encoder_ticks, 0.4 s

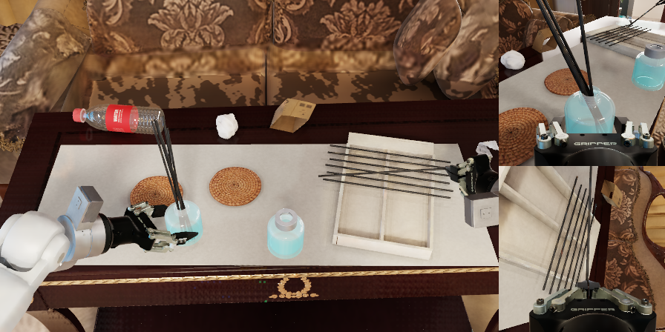R joints 7 26 -37 86 -9 -8 -37, 721 -347 126, 82 17 -55, 54 12 83, 3. L joints 6 -40 29 -77 -51 24 36, 673 144 34, 51 -70 -50, -81 -58 0, 68. Camera 8 -3 886, 69 2 -72, 1 -100 -2
2129,2343,1630,3030,1943,1958,1622,3,2113,1590,2373,1170,1462,2318,2455,68

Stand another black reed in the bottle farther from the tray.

2161,2371,1629,3024,1882,2009,1610,0,2113,1590,2373,1170,1462,2318,2455,58
